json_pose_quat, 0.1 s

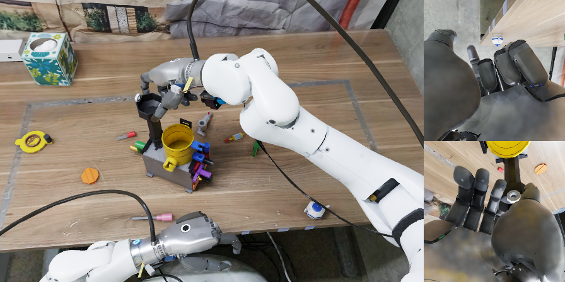R 519 84 264, -17 68 -71, 97 25 1, 55, tips -68 131 239, -67 203 238, -92 134 186, -105 129 163, -107 127 139. L 236 -73 65, -7 -63 -77, 70 -58 41, 22, tips -70 145 218, -69 178 219, -36 153 135, -15 153 131, 1 157 123. Camera 23 -17 876, 55 -3 -84, -5 -100 0
{"right": {"position": [0.519, 0.084, 0.264], "rotation": [0.300, -0.565, -0.731, -0.236], "gripper": 0.055, "thumb": [-0.068, 0.131, 0.239], "index": [-0.067, 0.203, 0.238], "middle": [-0.092, 0.134, 0.186], "ring": [-0.105, 0.129, 0.163], "little": [-0.107, 0.127, 0.139]}, "left": {"position": [0.236, -0.073, 0.065], "rotation": [0.298, 0.876, 0.345, -0.158], "gripper": 0.022, "thumb": [-0.070, 0.145, 0.218], "index": [-0.069, 0.178, 0.219], "middle": [-0.036, 0.153, 0.135], "ring": [-0.015, 0.153, 0.131], "little": [0.001, 0.157, 0.123]}}

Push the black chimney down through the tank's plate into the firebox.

{"right": {"position": [0.520, 0.084, 0.261], "gripper": 0.011, "index": [-0.068, 0.202, 0.238], "ring": [-0.105, 0.129, 0.162]}, "left": {"gripper": 0.023, "index": [-0.068, 0.177, 0.218]}}
